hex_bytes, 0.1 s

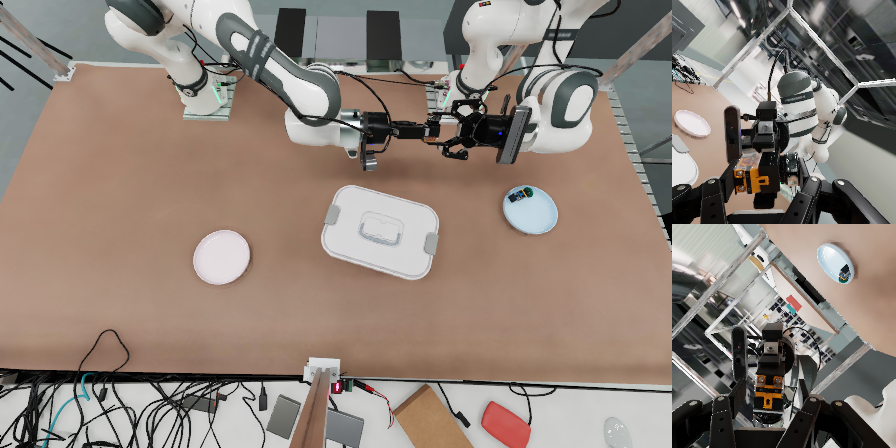R 237 558 436, 100 0 -3, 2 71 71, 62. L 237 554 436, -100 -1 4, 4 -71 70, 66. Camera 933, 0 95 33, 100 0 0

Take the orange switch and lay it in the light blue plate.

8008008008008008004DB800800800800800800B58
